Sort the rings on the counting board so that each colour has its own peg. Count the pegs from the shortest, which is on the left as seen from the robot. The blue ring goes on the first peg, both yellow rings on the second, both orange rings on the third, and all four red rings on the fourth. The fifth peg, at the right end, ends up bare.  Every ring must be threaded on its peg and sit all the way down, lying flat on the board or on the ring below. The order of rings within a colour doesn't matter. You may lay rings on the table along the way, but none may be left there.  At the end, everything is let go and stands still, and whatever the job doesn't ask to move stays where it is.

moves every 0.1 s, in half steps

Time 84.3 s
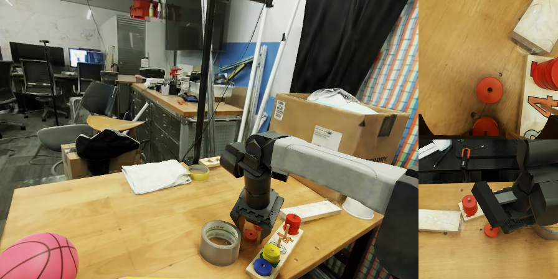C518 R535600367522592533585498448051

R498498501501504502471
R496500501501510504471
R496500501501510504484
R498500501501508504491
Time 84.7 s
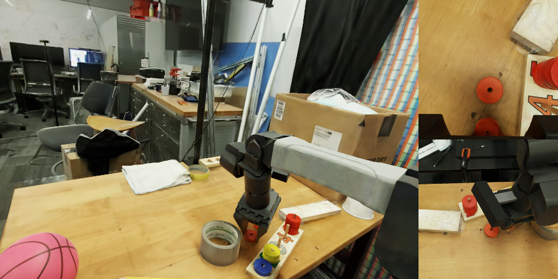C518 R535600367522592533585499447031

R495458504512506511491
R493416506523506520491
R499388502530504524490
R504362499536502529490
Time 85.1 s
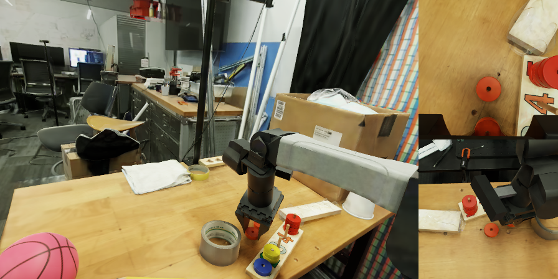C518 R535598367520591535584502447031

R518362490535500527490
R531382484529496520490
R544420472520492511490
R555448467511490503490
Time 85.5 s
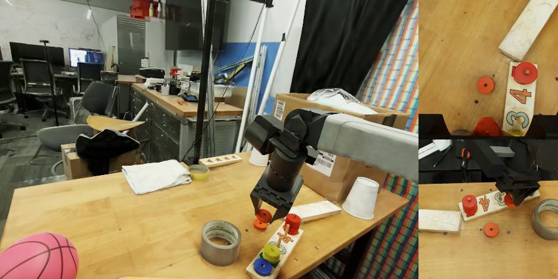C518 R539581363510588547584517449031

R557478468503490497490
R551490474501490496490
R533488486502492499490
R519494492502494499490
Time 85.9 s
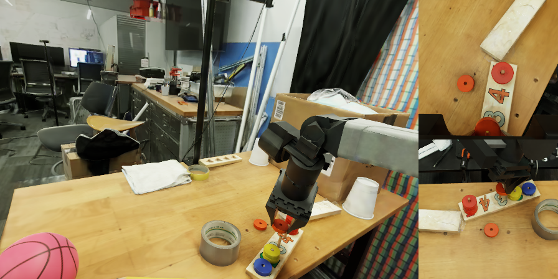C518 R547583358513588545587511453031

R508496498501496502490
R506498498
R506500498501498502490
R506500500499498502490
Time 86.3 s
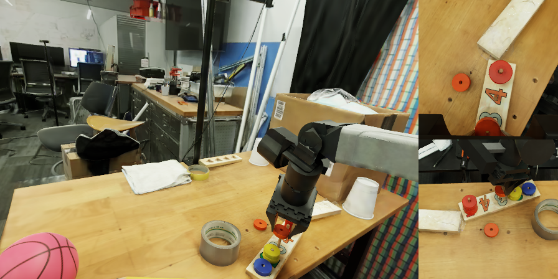C518 R548587357515589543589508454031

R504496501
R504500501499498502490
R504506499496498501490
R502504499
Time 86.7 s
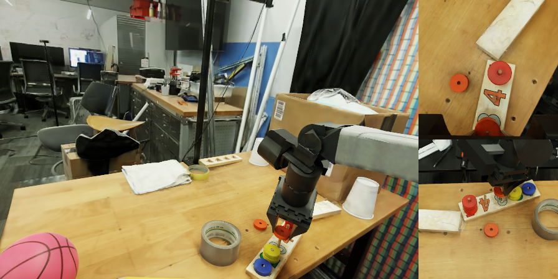C518 R549587357515589543589507455031

hold
hold
hold
hold
hold
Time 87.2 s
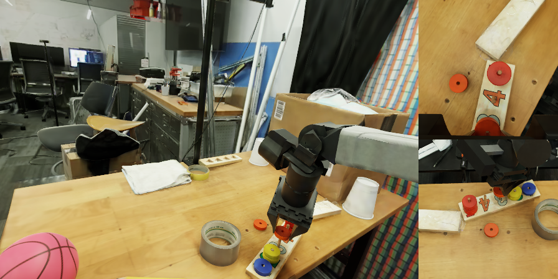C518 R549588357515589542589507455031

hold
hold
hold
hold
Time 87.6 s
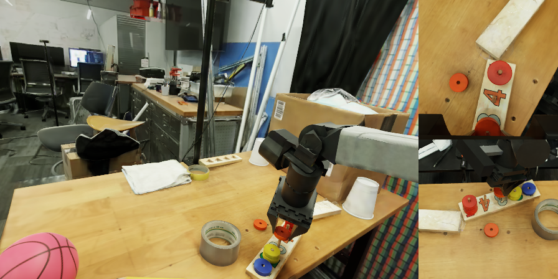C518 R549588357514590542589507455031

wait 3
R500500500
R500510500497500497490
R498518501494500495490
R498528501494500493490
R498534501491500492490
R498526501494500493490
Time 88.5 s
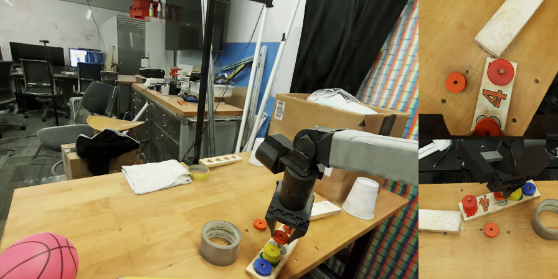C518 R549591357516591539589504455031

R500524500494500495490
R500520500494500495490
R499522498494500495490
R499526498492500494490
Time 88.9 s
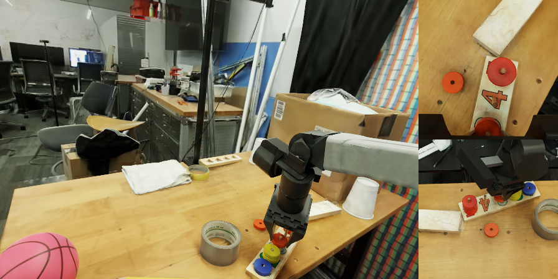C518 R549594357517591538589502455031

R499528498492500494490
R499522498493500496490
R501514498
R501506498
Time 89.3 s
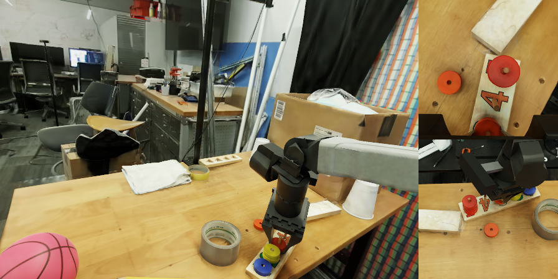C518 R549596357518592535589500455031

R501504498
R501504498
R501504498
R501504498
R501504498
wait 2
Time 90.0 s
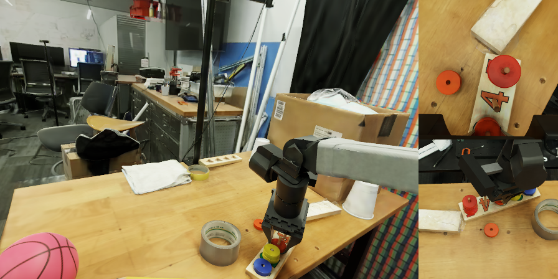C518 R549597357519592535589499455031

hold
R503458497510500505520
R505416494521500513520
R503398503521492515516
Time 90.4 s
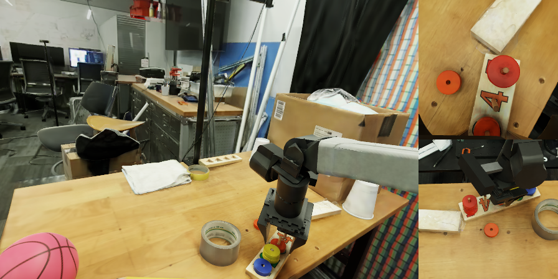C518 R549596357518592535589499455053

R504386513521486515500
R498400536511474509500
R492422557502466501500
R485460567495462497500
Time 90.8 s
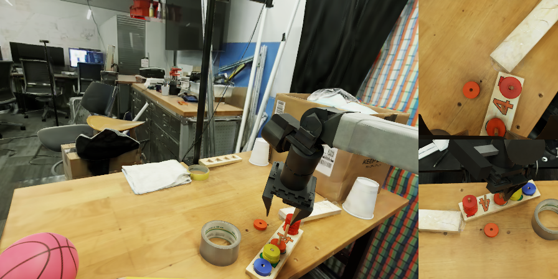C518 R548580365508589544593509465052

R479506569489460493500
R482530551484462490500
R486544536484468490500
R490542522490474495500
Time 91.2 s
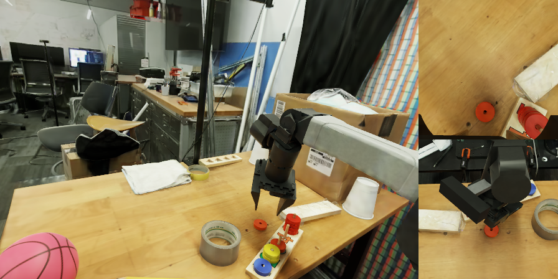C518 R544587376505592539598503480052

R493540512493480496500
R493532512498484499500
R494534514499490498500
R491538513
